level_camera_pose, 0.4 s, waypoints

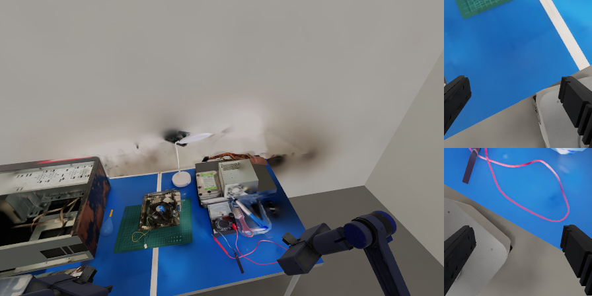R 199 664 323, -27 91 30, 76 0 65, 57. L -354 672 239, 14 86 48, 96 0 -27, 59. Base. Head 0 38. Camera 799, 0 61 80, 100 1 0
R550666331473591530576500565057 L412668310514586548596500473059 B500500500 E500500

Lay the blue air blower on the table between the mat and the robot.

R550666331473591530576500565056 L412668310514586548596500473060 B520500496
